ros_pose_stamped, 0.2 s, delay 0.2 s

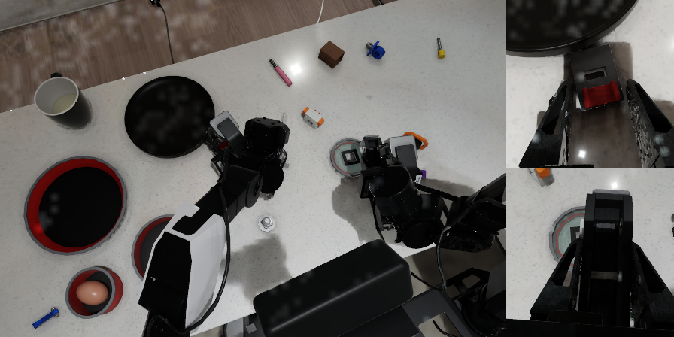R 298 -259 81, 75 -27 -60, -34 -94 -1, 34. L 480 -9 15, 74 20 -64, 25 -97 -1, 41. Camera 186 51 718, 29 -13 -95, -41 -91 0
right_pose: {position: {x: 0.2982, y: -0.2586, z: 0.0811}, orientation: {x: 0.881, y: -0.156, z: 0.441, w: 0.074}}
right_gripper: {position: 0.0340}
left_pose: {position: {x: 0.4801, y: -0.0086, z: 0.0145}, orientation: {x: -0.899, y: -0.113, z: -0.418, w: 0.056}}
left_gripper: {position: 0.0409}

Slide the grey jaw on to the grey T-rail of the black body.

right_pose: {position: {x: 0.2984, y: -0.2583, z: 0.0811}, orientation: {x: 0.881, y: -0.156, z: 0.441, w: 0.073}}
right_gripper: {position: 0.0000}
left_pose: {position: {x: 0.4811, y: -0.0093, z: 0.0159}, orientation: {x: -0.899, y: -0.114, z: -0.419, w: 0.054}}
left_gripper: {position: 0.0000}
